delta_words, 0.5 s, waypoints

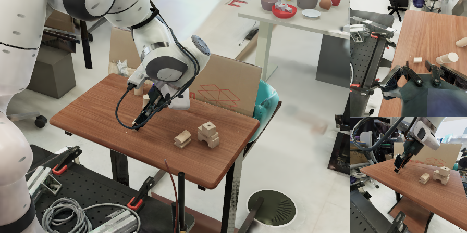R -109 837 1110, -52 84 16, 32 2 95, 60. Camera 876, 0 59 80, 100 0 0

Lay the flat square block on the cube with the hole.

R left 5 down 5 away 11 tipaway 5 ccw 1 tipleft 11
